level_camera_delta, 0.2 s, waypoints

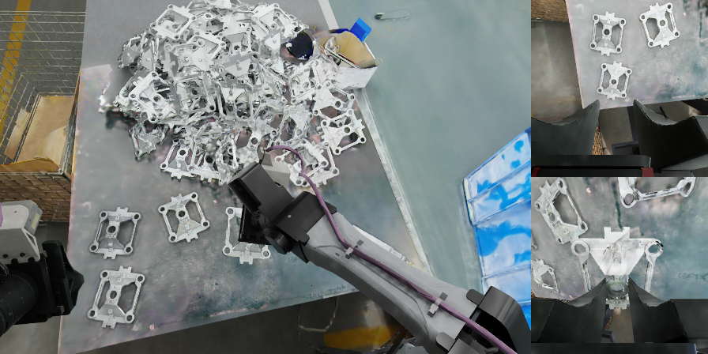R -33 654 197, -30 88 37, 94 33 0, 27. L -312 514 79, -5 78 62, 100 0 9, 46. Camera 763, 0 90 44, 100 0 0

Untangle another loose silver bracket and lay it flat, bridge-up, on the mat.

R469503487502495490473 L500500500500500500501
